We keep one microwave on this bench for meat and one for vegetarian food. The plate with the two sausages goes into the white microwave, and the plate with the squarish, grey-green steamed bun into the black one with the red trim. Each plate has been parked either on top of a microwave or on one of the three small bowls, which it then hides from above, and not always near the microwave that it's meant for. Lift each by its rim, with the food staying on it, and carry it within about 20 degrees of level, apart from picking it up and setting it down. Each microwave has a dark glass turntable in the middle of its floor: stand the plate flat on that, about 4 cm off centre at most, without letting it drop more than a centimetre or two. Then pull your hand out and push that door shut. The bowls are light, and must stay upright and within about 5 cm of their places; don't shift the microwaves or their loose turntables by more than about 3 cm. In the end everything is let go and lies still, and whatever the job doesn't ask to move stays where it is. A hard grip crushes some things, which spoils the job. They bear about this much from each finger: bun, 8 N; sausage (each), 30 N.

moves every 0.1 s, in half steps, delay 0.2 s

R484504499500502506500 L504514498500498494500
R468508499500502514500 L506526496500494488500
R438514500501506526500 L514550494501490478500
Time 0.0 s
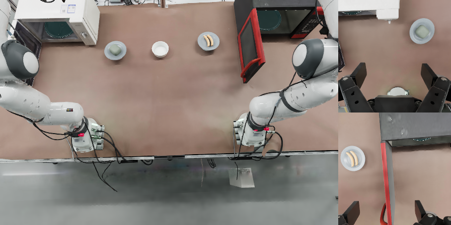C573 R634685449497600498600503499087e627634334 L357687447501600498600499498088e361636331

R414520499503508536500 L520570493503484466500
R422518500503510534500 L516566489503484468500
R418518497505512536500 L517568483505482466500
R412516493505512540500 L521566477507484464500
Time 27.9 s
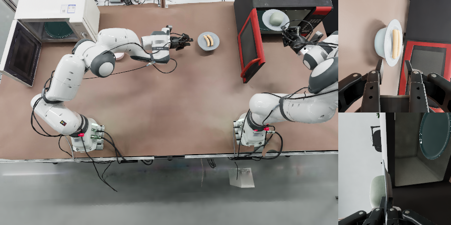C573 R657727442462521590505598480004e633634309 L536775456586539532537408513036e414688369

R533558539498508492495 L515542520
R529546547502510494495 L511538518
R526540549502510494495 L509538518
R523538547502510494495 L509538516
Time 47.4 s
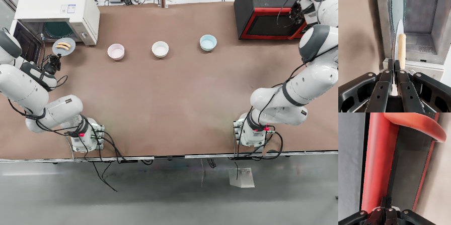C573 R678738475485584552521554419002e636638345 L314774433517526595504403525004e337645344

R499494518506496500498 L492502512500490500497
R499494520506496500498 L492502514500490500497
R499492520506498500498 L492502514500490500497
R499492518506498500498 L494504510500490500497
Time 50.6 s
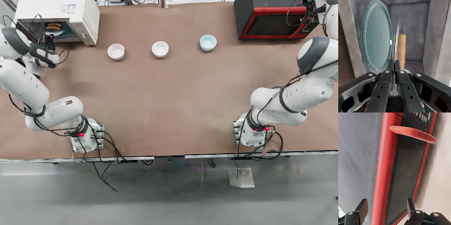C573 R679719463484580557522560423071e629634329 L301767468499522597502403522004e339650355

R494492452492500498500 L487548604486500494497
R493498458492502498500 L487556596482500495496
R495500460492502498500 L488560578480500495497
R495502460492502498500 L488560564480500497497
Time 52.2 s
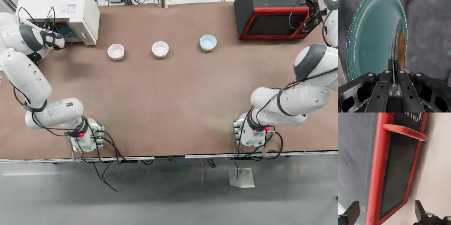C573 R678716455484582555523557421087e625633322 L299778491498542591499409542014e340662370

R504502508 L496516502
R504502508 L498508500
R504502508
R504502508 L500496496
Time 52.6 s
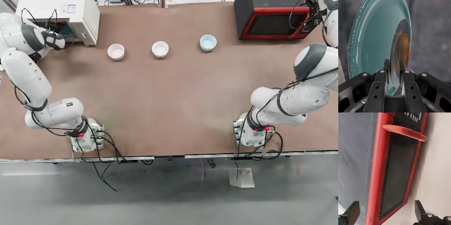C573 R678716455484582555523557421087e625633322 L299781492499544590500410544017e339664371

R504500508 L502494496
R504500508 L502494496
R504498506 L502496496
R502498504 L503492484
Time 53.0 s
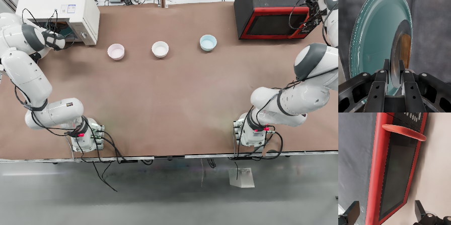C573 R678717455484582554523557421087e625633323 L298782492499544590500410544017e340665372

L501490472
L502482448
L504474424
L509456406
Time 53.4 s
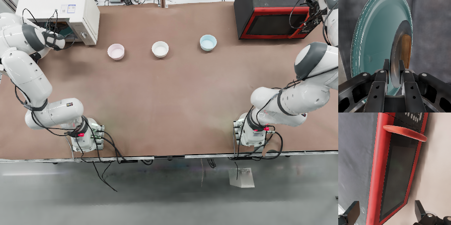C573 R679716456484582554523557421087e625633323 L298782492499544590500410544017e340664371

L513442394
L515434392
L515444412506502500500
L515446420506502500500
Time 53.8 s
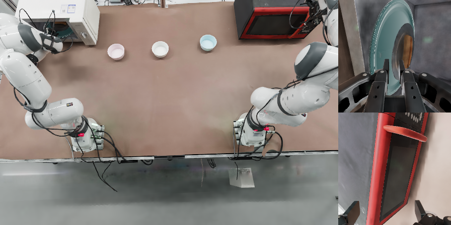C573 R679716456484582554523557421087e625633323 L297780482498546589499411546017e341659367

L514452430506504500500
L512458436506504500500
L510460442506504500500
L510464448
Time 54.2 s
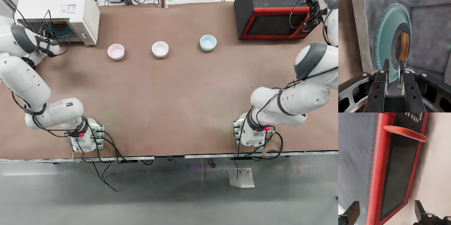C573 R679716456484582555523557421087e625633323 L297774473498546589499411546017e342652359

L509466456
L509472466
L509474468
L509474470
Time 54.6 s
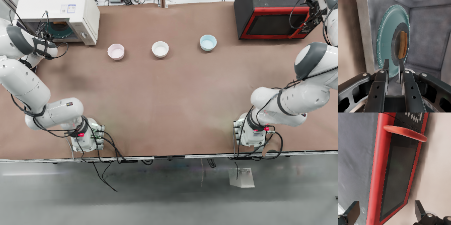C573 R679716456484582555523557421087e625633323 L298771468499546589499411546017e343649355

L507474468
L507472466
L507472468
L507476474
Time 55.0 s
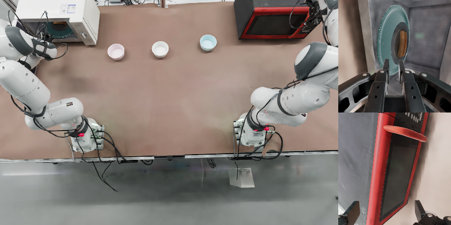C573 R679716456484582555523557421087e625633323 L298770466499546589499411546017e343647353

L507478478
L507480482
L507482484
L507482484
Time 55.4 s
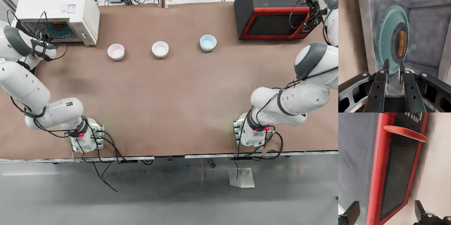C573 R679716456484582555523557421087e625633323 L298769464499546589500411546017e344646351

L507484484
L504488488
L506492494
L506498500
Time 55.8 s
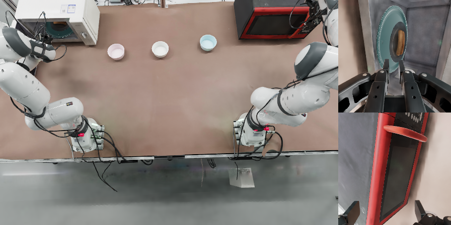C573 R679716456484582555523557421087e625633323 L298767462499544590499410544017e344645350

L504502504
L500504504
L496506504
L494506502
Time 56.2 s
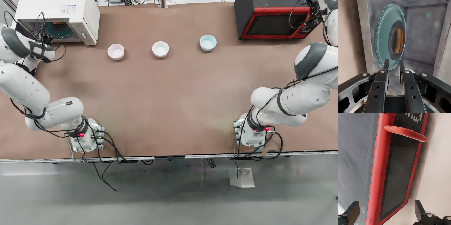C573 R679716456484582555523557421087e625633323 L299766462500543590499410543017e344645348

L494506504
L496506504
L498506504
L498506504
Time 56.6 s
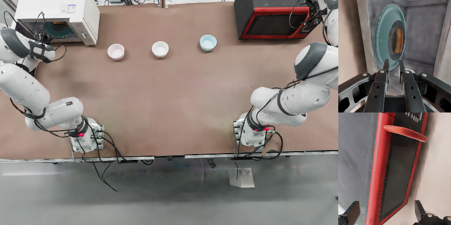C573 R679716456484582554523557421087e625633323 L299766461500543590499410543017e344644348

L498506504
L496486498496498500500
L494468494492496500500
L483426481488498500500
L477382471484500499500
L459352461486504498500
L443340454490506498500
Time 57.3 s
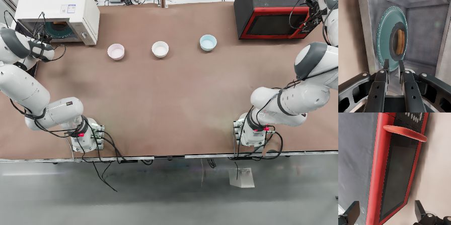C573 R679716456484582554523557421087e625633323 L297764460500548588501412548017e345643346

L426350450494514498494
L412370445496518498494
L412402451498522496489
L417426461498522494494
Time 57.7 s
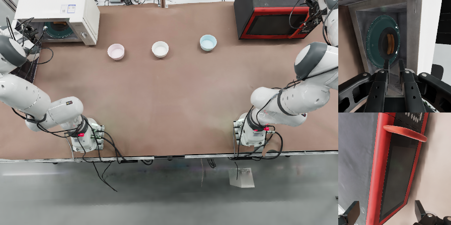C573 R679716456484582554523557421087e625633323 L288742455505554584506416553013e348638333

L423444472496524494495
L448464486496516494500
L440478490492518496495
L432492490490524496495
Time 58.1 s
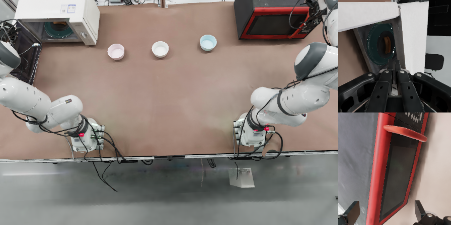C573 R678716456484582555523557421087e625633323 L275728447517554583514416552005e345637328

L422496488488528498495
L407508481484530499500
L401520477480532501500
L416524485480528501500
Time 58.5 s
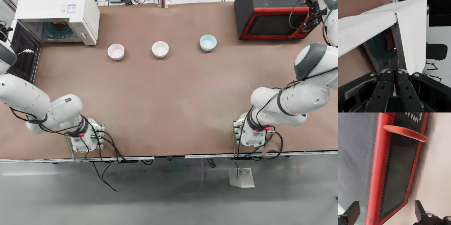C573 R678716456484582555523557421087e625633323 L267726443528557577523418552000e340640332

L418536487478530505500
L420546485476532507500
L436540490480528507500
L432548484480530511500
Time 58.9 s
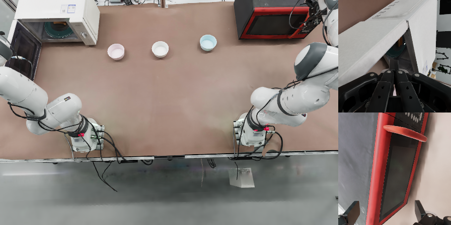C573 R678716456484582555523557421087e625633323 L257729438536563568532423555000e332644338

L433556478480534513500
L443548482482530511500
L443554476482532513500
L443560470479534517500
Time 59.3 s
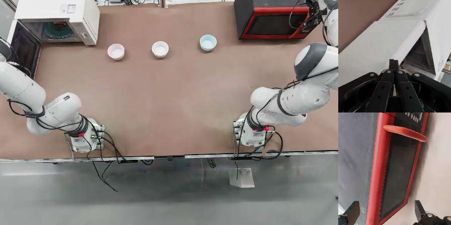C573 R678716456484582555523557421087e625633323 L248737433543572555545430556000e322653345

L455550477482530515500
L471550473484526513500
L489552470486526514500
L519540469490520512500
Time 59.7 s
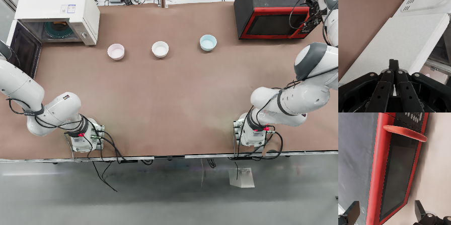C573 R678716456484582555523557421087e625633323 L242744429544578544556437554000e316659349

L541524473492512508500
L561510480494506504500
L577500482496500504500
L595490483498496504500
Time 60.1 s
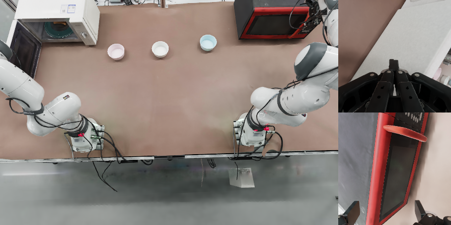C573 R678716456484582555523557421087e625633323 L242751424545581537563442552000e316660350

L609486483500490504500
L605486483500488504500
L614486488498486502500
L620488494498484500500
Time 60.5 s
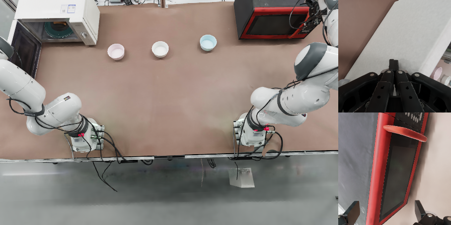C573 R678716456484582555523557421087e625633323 L253751424543582538563443553000e324653347

L622488500498480500500
L596488499498484498500
L596488507498484498500
L596486517498482498500
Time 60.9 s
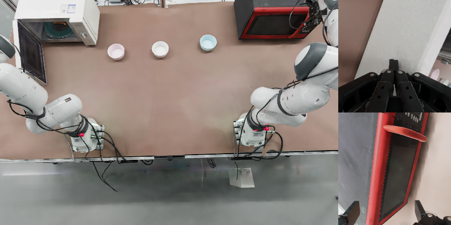C573 R678716456484582555523557421087e625633323 L265751424540582540560443556000e332646342

L599488527500478498500
L583488525500482498500
L587486533502482498500
L587484541502480496500
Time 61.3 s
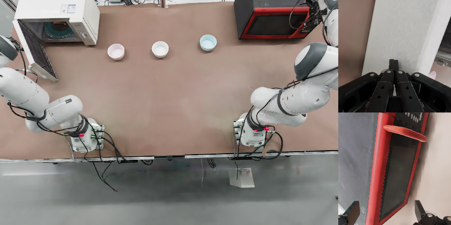C573 R678716456484582555523557421087e625633323 L276752427538583541557444561000e338641337

L590484553504476496500
L577484544504480496500
L576484552506478494500
L574484558506478494500
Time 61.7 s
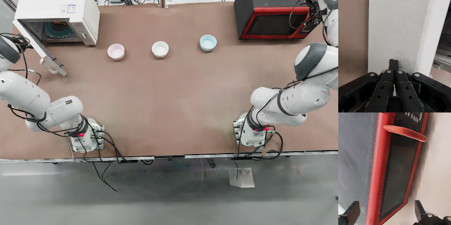C573 R678716456484582555523557421087e625633323 L286752432534584542554446564000e343639334

L576482568506476494500
L562484556504480494500
L560482564504478494500
L558482570506478494500
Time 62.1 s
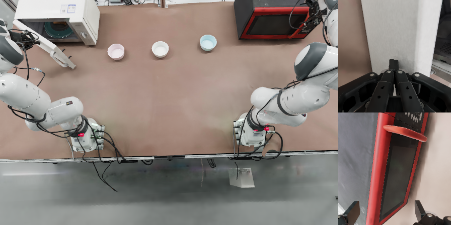C573 R678716456484582555523557421087e625633323 L296752441531584545549445568000e346638334

L554484576506476494500
L552486580506478494500
L544490577504478494500
L530496563502482494500
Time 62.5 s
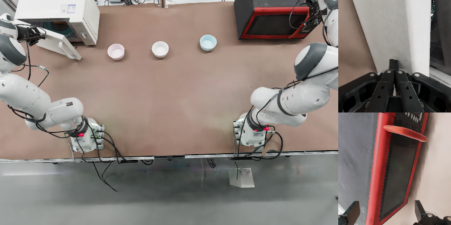C573 R678716456484582555523557421087e625633323 L302751449528583548545445570000e348638335

L520498561502484494500
L512500558502484494500
L506500552502486494500
L506500550502486496500
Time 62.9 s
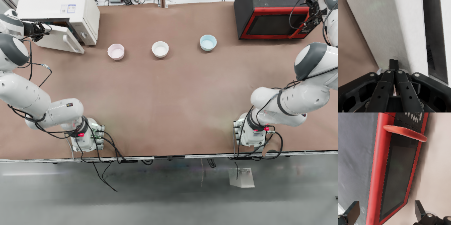C573 R678716456484582555523557421087e625633323 L307750455526583549541444572000e349639337

L506498550504488496500
L505498544504488496500
L505498542504490494500
L505498542502490494500
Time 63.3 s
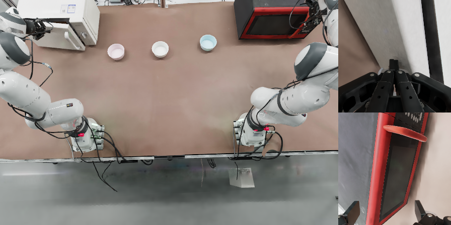C573 R678716456484582555523557421087e625633323 L307750459525583550539444573000e349639339

L505498542502488494500
L507498544502488494500
L507498544502490496500
L507498542502490496500
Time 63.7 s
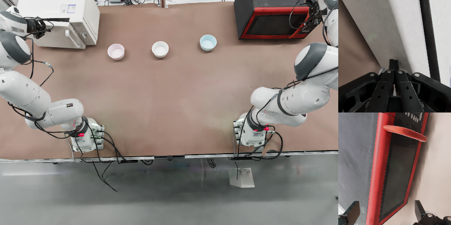C573 R678716456484582555523557421087e625633323 L308750461524583550538444574000e349640340

L507498538502490496500
L505498532502490496500
L503498528502492496500
L503498526502492496500
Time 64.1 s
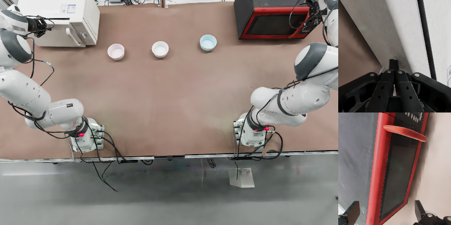C573 R678716456484582555523557421087e625633323 L308750463524583551537444574000e349640342

L503498524502492496500
L503498524502492496500
L503500524504492496500
L501500518502494496500
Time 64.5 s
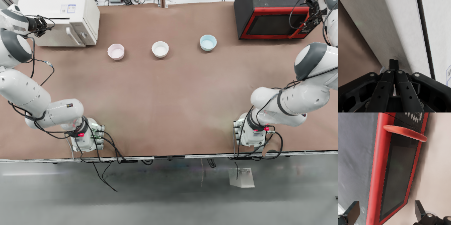C573 R678716456484582555523557421087e625633323 L308750464524583551536444574000e349641342

L500500510
L500498510
L500496510
L500496510
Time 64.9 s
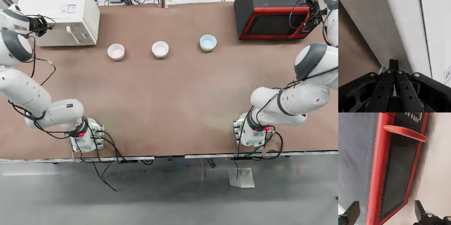C573 R678716456484582555523557421087e625633323 L309750465524582552534443575000e349641343

L500496510
L500496510
L500496510
L500496510
L500496510
L500496510
L500490498
L501484484
L499472458
L500458430
L503454418
L511430398500502500539
L518412385500504500539
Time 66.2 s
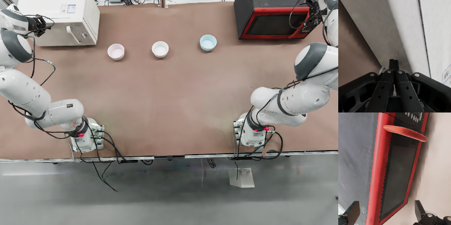C573 R678716456484582555523557421087e625633323 L307748463523582553532442575000e350640340

L520402383498506500540
L520400387498506500540
L519424401496506500540
L517448416496504500540
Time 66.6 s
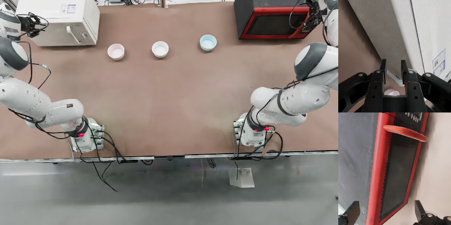C573 R678716456484582555523557421087e625633323 L307737456523581555532441574031e352636330

L514478432494504502539
L512496444492504502527
L510506450492504502515
L507506454492504502500
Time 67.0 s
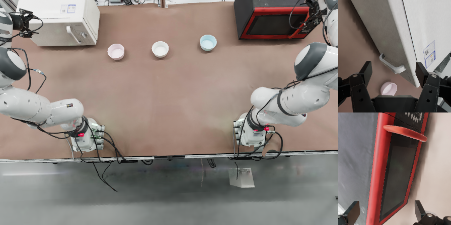C573 R678716456484582555523557421087e625633323 L308728450523580556532440573078e354634320

L507504456494504502500
L507502456494504504500
L505500460494504502500
L507496470
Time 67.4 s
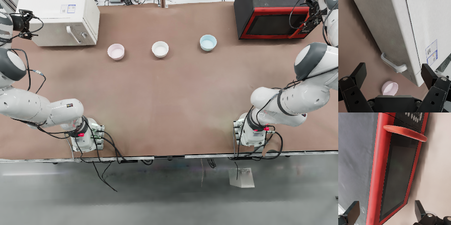C573 R678716456484582555523557421087e625633323 L308729448523581554532441574088e354634319

L505494482
L504496494
hold
L500504506
